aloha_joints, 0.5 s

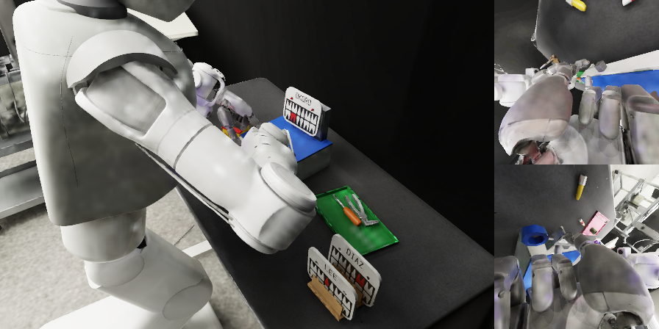R joints 55 -55 7 111 -90 7 -27, 346 -66 107, -17 39 -90, -98 0 19, 16, tips -47 -81 194, -45 -104 194, -30 -74 98, -9 -79 96, 11 -86 85. L joints 53 -52 10 111 -88 3 -27, 352 28 133, -16 -52 -84, 98 -1 -18, 25, tips -50 77 196, -48 111 196, -25 80 101, -5 81 94, 14 86 83. Camera -126 -782 819, 40 66 -63, 86 -52 0
[0.923, -0.913, 0.176, 1.937, -1.533, 0.049, -0.480, 0.27, -0.050, 0.077, 0.196, -0.048, 0.111, 0.196, -0.025, 0.080, 0.101, -0.005, 0.081, 0.094, 0.014, 0.086, 0.083, 0.962, -0.952, 0.114, 1.943, -1.575, 0.121, -0.466, 0.17, -0.047, -0.081, 0.194, -0.045, -0.104, 0.194, -0.030, -0.074, 0.098, -0.009, -0.079, 0.096, 0.011, -0.086, 0.085]

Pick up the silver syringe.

[0.898, -0.867, 0.156, 1.915, -1.558, 0.015, -0.513, 0.29, -0.050, 0.077, 0.196, -0.048, 0.110, 0.196, -0.025, 0.080, 0.101, -0.005, 0.081, 0.094, 0.014, 0.086, 0.083, 0.963, -0.952, 0.115, 1.942, -1.575, 0.121, -0.468, 0.00, -0.047, -0.081, 0.194, -0.045, -0.104, 0.194, -0.030, -0.074, 0.098, -0.009, -0.079, 0.096, 0.011, -0.086, 0.085]
